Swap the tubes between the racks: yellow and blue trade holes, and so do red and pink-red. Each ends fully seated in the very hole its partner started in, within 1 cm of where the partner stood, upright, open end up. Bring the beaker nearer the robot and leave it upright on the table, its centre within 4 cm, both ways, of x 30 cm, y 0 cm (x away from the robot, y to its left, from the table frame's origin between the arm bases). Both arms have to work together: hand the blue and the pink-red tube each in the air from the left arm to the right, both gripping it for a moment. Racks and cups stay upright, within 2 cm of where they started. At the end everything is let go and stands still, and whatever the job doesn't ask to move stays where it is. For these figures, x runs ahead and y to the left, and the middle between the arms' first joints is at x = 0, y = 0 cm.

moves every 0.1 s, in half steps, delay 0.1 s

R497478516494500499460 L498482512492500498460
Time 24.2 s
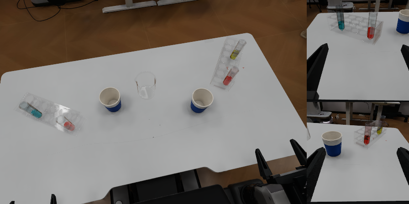C565 R581631277476498597597495524095 L420639245484504599599502516095

R494452531488500498460 L496462522484500497460
R490444549484500497472 L495454536480500496472
R487448556484500497492 L493456544482500496491
R485460562484500497500 L490468551480498496500
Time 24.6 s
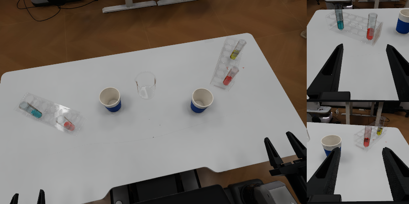C565 R580623283476506597597495524055 L419633250485514598599501515054

R489466567484502497500 L487474556480498496500
R486478569484500497500 L486486560480498496500
R483486572486500497500 L487494563482498496500
R485496575487500495500 L493504564482504498500
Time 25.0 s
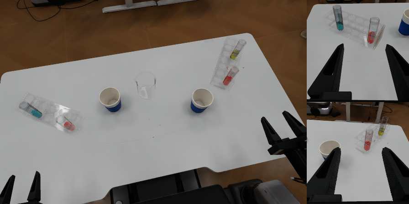C565 R577618296477516596597496524054 L417629261484526595599501516053

R485504575487498495500 L502512564482512498500
R491512574487498495500 L501518555485516501500
R496518573489498496500 L502518549487516504500
R502526572488500498500 L500520543489516502500
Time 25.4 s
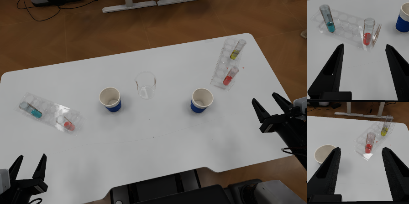C565 R575619309475525594596495526054 L418631272494535593600503505053

R506532571488500498500 L504520540492520500500
R511538567490498498500 L499522535494518501500
R514542564490498498500 L500524531496518501500
R519548559490500500500 L496526528496518501500
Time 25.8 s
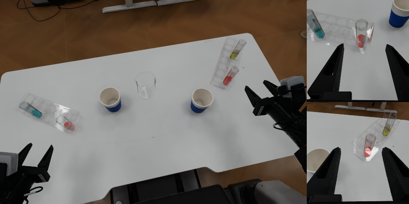C565 R575624322474531591596496529054 L420634279508538592599504490053

R518552555488500500500 L496530528494520499500
R514534533492502498500 L494522517494510499500
R511532529494500501500 L491524515496506497500
R511530529498500502500 L493522517500512498500
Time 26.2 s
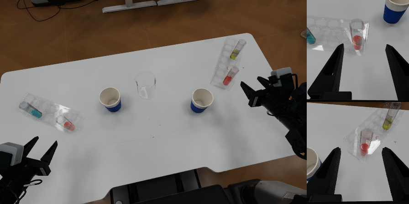C565 R577633331474537589596498529054 L420638284519540590597504477053

R513536529494500499500 L491532516496512497500
R507530516494500499500 L492524509495504497500
R505520513496500499500 L493520507
R504518513 L494518509496502497500
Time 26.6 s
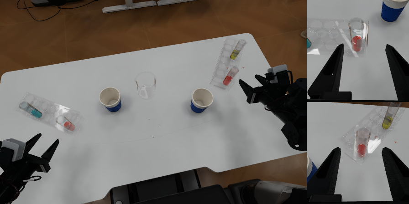C565 R579638335474539588596499529054 L419642286525540588596503471053

R504518513498500502500 L494522509495502497500
R504520511 L493518507
R504518509 L493514507498500498500
R502516509496500499500 L495516505
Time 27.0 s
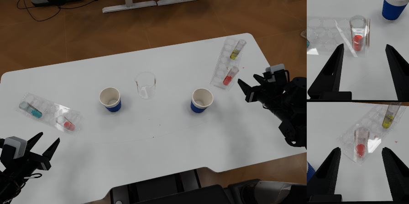C565 R579640337474540588596499529054 L419645288527541587595502469053

R502516509 L495518505496502497500
R502514509 L495516505
R503508507 L495510503
R503504505 L498504502
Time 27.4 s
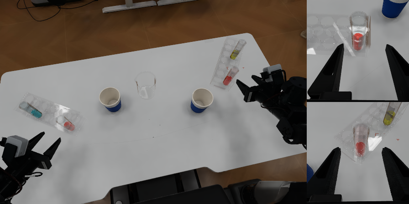C565 R579643338474542587596500529054 L418647289529542586595500468053

hold
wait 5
R495514515 L500518518
R487528532 L503536537
R484542540 L511548547
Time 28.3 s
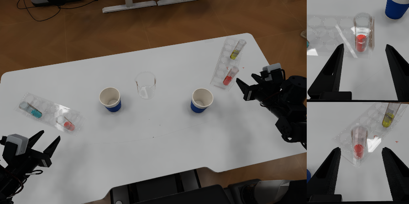C565 R579644341474541588596499529054 L417649291527541587595501469053

R483542542 L515550548
R483534542 L517540546
R483528544 L518534542
R487520534 L516520534
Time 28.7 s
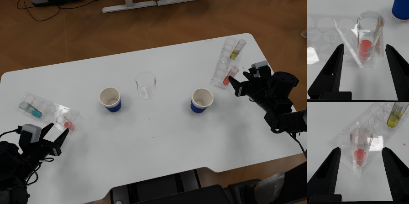C565 R577652349474542587596499529054 L419657300528542586595500469053

R491514525 L511512525
R495506515 L507506516
R496500509 L504504509
R497500504500500500460 L503504505498500500460
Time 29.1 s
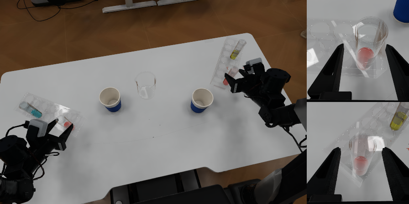C565 R575654353473542587596500529054 L421659304528541587595501469053

R498498502500500500460 L504504503498500500460
R498498502500500500460 L502504502498500500461
R498498502500500500473 L502502502498500500473
R498498502500500500473 L502502500498500500472
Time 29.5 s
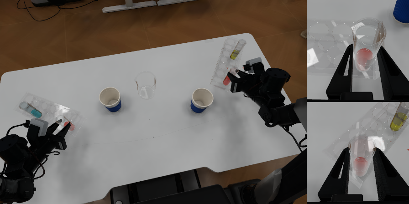C565 R575654353473542587596500530028 L421659305528542586595501468028

R500498502500500500473 L502502500498500500472
hold
hold
R502500502497500504490 L498502500497500495490
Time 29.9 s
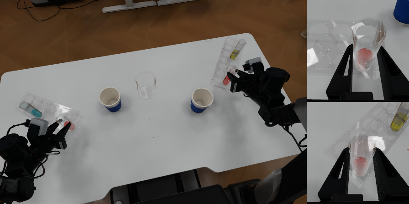C565 R575654353473542587595500530028 L421659305528542586595500469028

R501500504493500505490 L496502499496500491490
R501484506495500503490 L498488502497500493490
R501470504 L497472504
R502456502 L498456502
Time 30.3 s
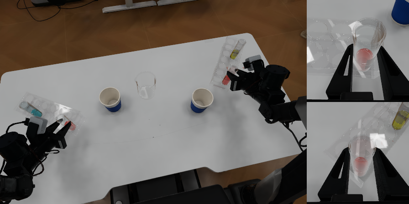C565 R575654354473546585595502530028 L421659305530544585595496468028

R502444502 L497438505
R502434500 L497426505507500504490
R500428498504500499490 L499418506509500506490
R501422496509500498490 L499414504511502508490
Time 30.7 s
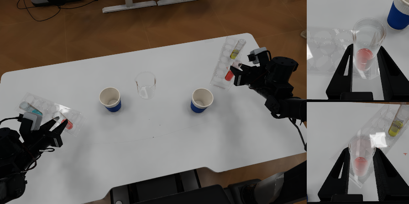C565 R575644354473546585596502529028 L421651305530545584595495469028

R499420496509500498490 L500410502511502508490
R510446520504488499490 L498438502507500505490
R520470545504478501490 L497466504507500504490
R525496540500488500490 L499490504
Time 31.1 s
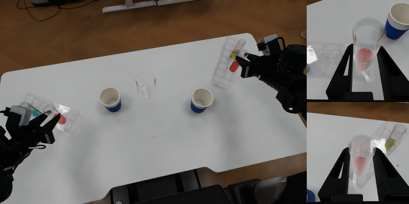C565 R575631356467541585593500536028 L421639305529544585595499469028

R524510535496490499490 L500492502
R516504534498484502490 L500494502
R523496539502486500490 L500492502
R517500526500492500490 L500494502
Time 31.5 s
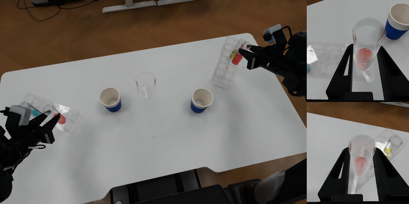C565 R578631363459541581589499545028 L421639305529544585595499469028

R513510519498494502490 L500496502
R507512516498492500490
R509512514498494500490
R510512512498494502490
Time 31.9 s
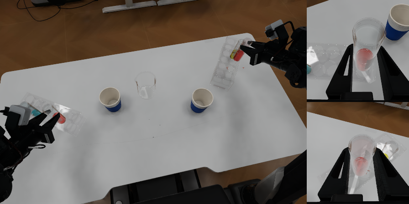C565 R580632367455542579587499550028 L421638305528543586595500469028

R508512512
R508510512500496500490
R506510509500494500490
R507506507
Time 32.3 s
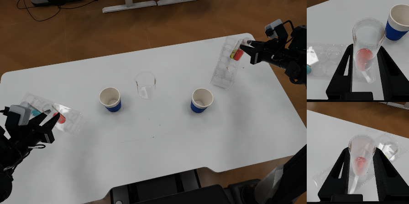C565 R581634369452542577585499553028 L421638305528543586595500469028

R505504503
hold
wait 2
R500510498 L504486501
R500520500 L508472502500504500490
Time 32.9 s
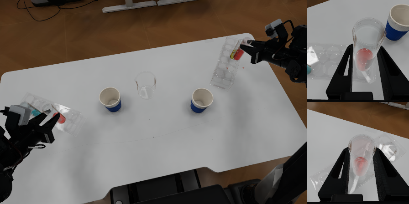C565 R582634370451542577584499554028 L421638305528543586595500469028

R500532500 L520466504502510500490
R498540500 L527468507502512500490
R498546498 L531480506500514500490
R498548498 L531484506500514500490
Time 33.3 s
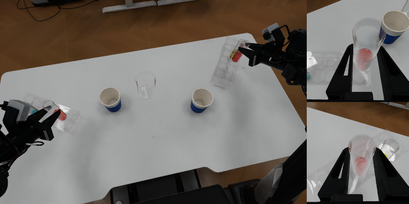C565 R582639370451541577584499554028 L425633306533543584593500463028

R498550498 L531490506500514500490
R498550498 L533492509500516500490
R498548498 L533496509498516500490
R499544496 L531498508498514500490
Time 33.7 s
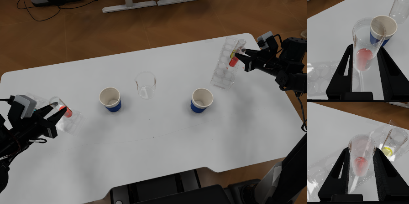C565 R582647370451541577584499554029 L430630307542542581589501454028

R499534496 L531498508498514500490
R498528498 L533498507498514500490
R500516500498500500526 L533498509500514500490
R500508498498500500526 L533500507500514500490
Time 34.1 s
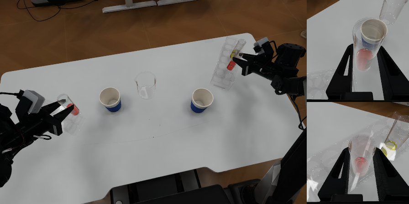C565 R582653370451541577584499554030 L436629309549542576584501446028

R498502498500500500521 L531502506498514500490
L531502506498516500490
R503480484 L531500508498516500490
R506456469498496502500 L533500509498514500490
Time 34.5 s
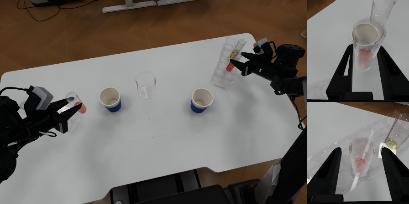C565 R582653370451542576584500554052 L442629310556542571578501438028

R494440458500490500500 L533500509498514500490
R484438458502486498500 L533500507498514500490
R463448460502480500500 L531500506498514500490
R452456464502478500500 L531500506500516500490
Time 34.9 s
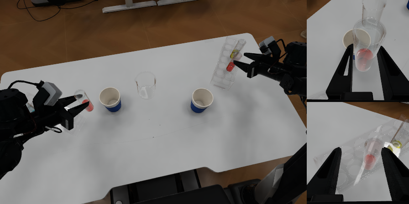C565 R580644362445543572579500561052 L448629312563543565572501431028

R440466465502474500500 L531500506500514500490
R435470467502474500500 L533502507498514500490
R435474469500474500500 L533502507498516500490
R435474469500472500500 L533500509498514500490
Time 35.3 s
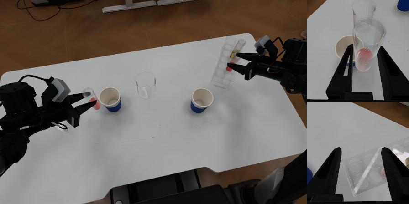C565 R569639355434543561568500573052 L454628313569542559565501424028

R435474469502472500500 L531502508498514500490
R435474469502474502500 L533500507498516500490
R435474469500474502500 L531500506498514500490
R435476469500472500500 L531500506498514500490
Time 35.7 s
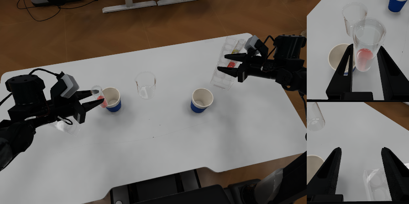C565 R557634349423542548553501584052 L459628315574542552557501418028

R433476468500472500500 L531500506500514500490
R435476469500474500500 L533502507498514500490
R435476469502474500500 L533502507498514500490
R435476469502472500500 L533500507498514500490
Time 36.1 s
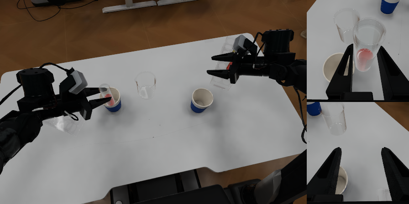C565 R544629343416542534537500593052 L465628316579542544549501413028

R433478468500472500500 L533500507498514500490
R435480471498474500500 L533500507500516500490
R435480469498472502500 L535502507500516500490
R435480469500472502500 L535502507498514500490
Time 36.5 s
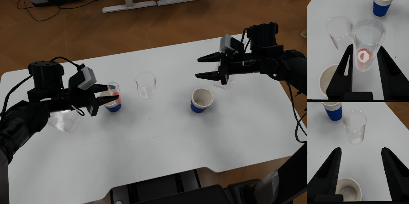C565 R532625337411542518519500598052 L471628318583542536540501408028

R435482471500474500500 L537500507498514500490
R433480468500472500500 L539500508498514500490
R431480468500472500500 L541500508498514500490
R433482470500474500500 L542502506498514500490
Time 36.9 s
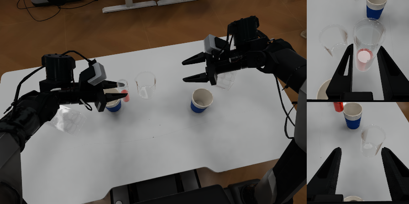C565 R520621330409542501501499600052 L478627319586542529531501405028

R457490481500484500500 L528502504500508500490
R462494486498488502500 L524502505500506500490
R460492484498488502500 L524502505498506500490
R455494481500486500500 L526502503498506500490
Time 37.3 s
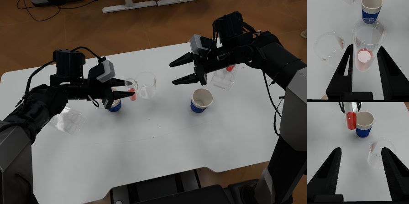C565 R511618327410542491490499599052 L483627320588542524526501403028

R472498488500492500500 L518504500
R477500493500496500500 L514502501
R477500493 L514502501500502502490
R475502493500496500500 L514504501
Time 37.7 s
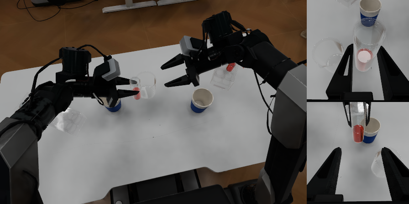C565 R506618324410542486485500599052 L486627321588542522523501403028

R479502494 L512504500
R482502496 L510504500
R484502497500498500500 L510502500
R482502496 L510502500
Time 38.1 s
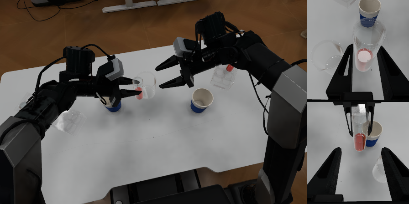C565 R502618323410542485483500599052 L488628321588542521523501403028

R484502497 L510502502498502500490
R490502498 L508502502
R496502499 L504504499
L503502496
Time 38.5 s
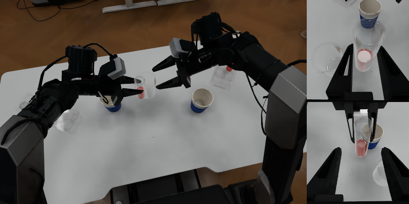C565 R500618323410542484482500598052 L489628322588542521522501403028

L503502496
L503502496
L503502496
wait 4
R480508496500498498500
R464514495
R460516494
R469510494
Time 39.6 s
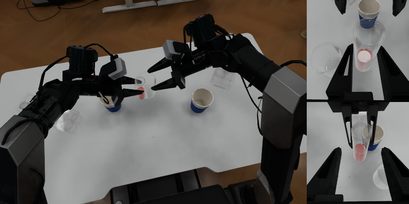C565 R495619322411542484482500598052 L490628322588542520522501402028

R476506495
R481506494
R482506496
R484506497
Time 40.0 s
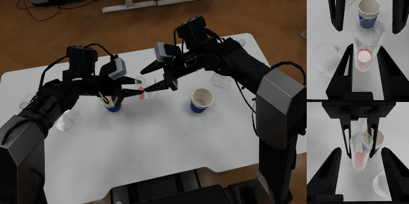C565 R491620322411542484482499598052 L490628322588542520522501402028

R490504498
R491502496
R488500498
R486500497
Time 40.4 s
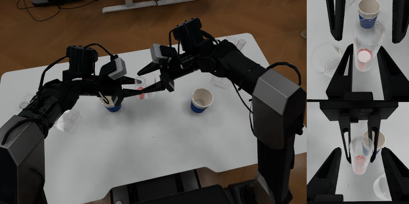C565 R489621321411542484482500598052 L490628322588542520522501402028

R492502498500500500460
R498500500500500500460
R500498500500500500461
R500498500500500500472
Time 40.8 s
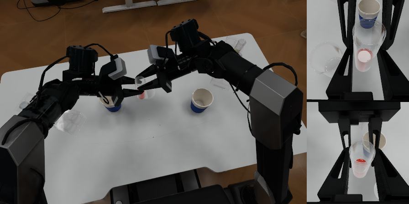C565 R487622321411542484482500598029 L490628322588542520522501402028

R500498500500500500472
R500498500500500500472
hold
hold
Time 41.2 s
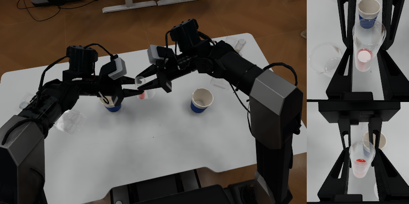C565 R487622321411543483482500598029 L490628322589542520522500402028

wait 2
L500500502500500500525
L500500502500500500525
L500502500500500500521
hold
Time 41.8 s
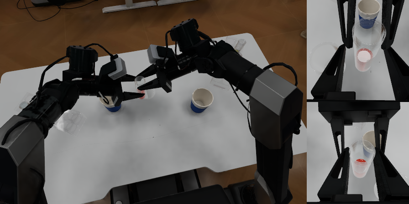C565 R487621321411543483482500598029 L490628322589542520522500402050

hold
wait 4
R525496505500504500490 L471500494500496500500
R553494513500508500490 L441502488500494500500
R556492515500508500490 L435498489500492500500
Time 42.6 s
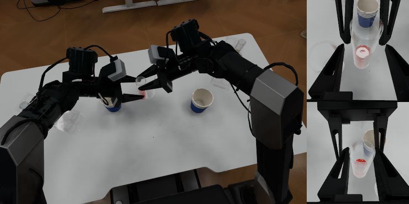C565 R489622321411543484483501599029 L488629320589542520522500402052

R558488518502514502490 L431498490500484500500
R560494518502518502490 L427502485500480500500
R554498515500518500490 L433502487500482500500
R555498519500522500490 L433504489502476500500
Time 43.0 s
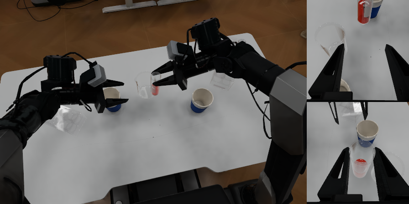C565 R500621325410542493492500600029 L475629318587542527530500405052

R559500522500524500490 L427508487500470500500
R548500516502518500490 L444504487500478500500
R548500516502520500490 L444504487502476502500
R555504519500526500490 L435508487502468502500
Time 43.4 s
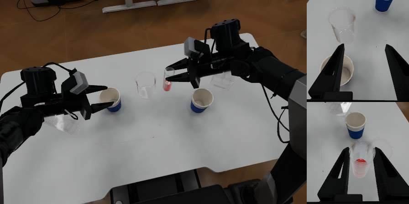C565 R509621329409542506506500600029 L464631316581542541545500411052

R567504524500532498490 L424510485500464500500
R567500524502532500490 L424506483500466500500
R565500523502530500490 L424510483500464500500
R567504524502530500490 L424508483502464500500
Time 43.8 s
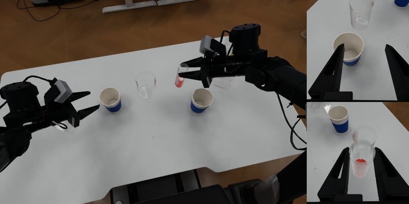C565 R521622333413542524526501596029 L451633313570543558564500423052

R567504524500530500490 L424510483502464500500
R567504524500530500490 L424510483500464500500
R567502524502532500490 L424510483500464500500
R567502524502532498490 L426508483502464500500
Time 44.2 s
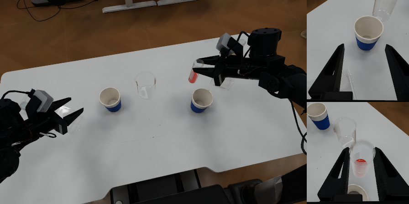C565 R533622338419542541546501589029 L437635310554543573580500441052

R565502521500530498490 L426510483502464500500
R565502523500530500490 L424510483500464500500
R565504523502530500490 L424510483500464502500
R567504524502530500490 L424508481500464502500
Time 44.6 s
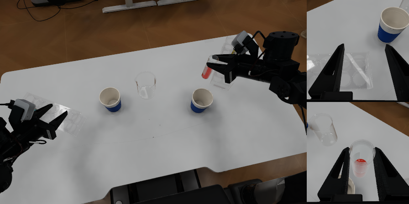C565 R545623343430543557564500577029 L423638308535543583592500462052

R565502521500530500490 L426508481500464500500
R567502522500532500490 L424510481502464500500
R565504521502530500490 L424512483502464500500
R565506521502530498490 L424512483500464500500
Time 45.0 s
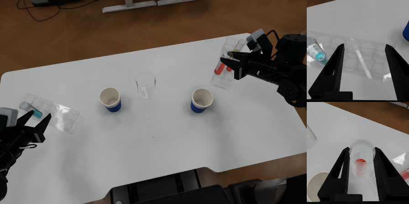C565 R558624348444542571578501562029 L409640305514542589599500485052

R563512521500530498490 L429514486500466500500
R553514519500524500490 L436516491500472500500
R542514515500518500490 L450516494500478500500
R531520510500514500490 L463518503498484500500
